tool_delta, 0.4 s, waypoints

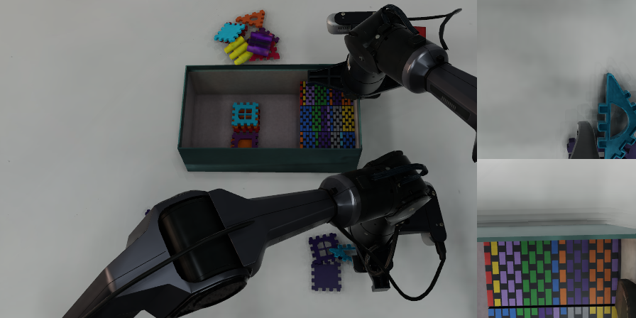R 130 779 456, 1 97 24, 100 0 -5, 2. L 118 813 204, -6 100 -6, 7 -5 -100, 53. Camera 856, -8 91 40, 100 8 0

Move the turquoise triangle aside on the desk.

R500500500500500500498 L497500529497496499499
